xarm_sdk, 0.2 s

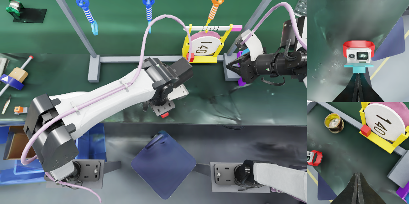R 343 -236 204, 38 53 -76, 65 -74 -19, 0. L 235 -5 109, 2 -3 -100, -88 -48 0, 0. Camera 55 3 715, 30 2 -95, 2 -100 -2
right.set_servo_cartesian([342.6, -235.5, 204.5, -166.1, -38.5, 32.4])
right.set_gripper_position(0)
left.set_servo_cartesian([235.1, -5.2, 108.7, 179.9, -2.2, -61.1])
left.set_gripper_position(0)

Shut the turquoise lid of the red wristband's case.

right.set_servo_cartesian([342.3, -235.5, 204.3, -166.1, -38.5, 32.5])
left.set_servo_cartesian([239.6, -16.7, 101.0, 180.0, -0.5, -61.5])
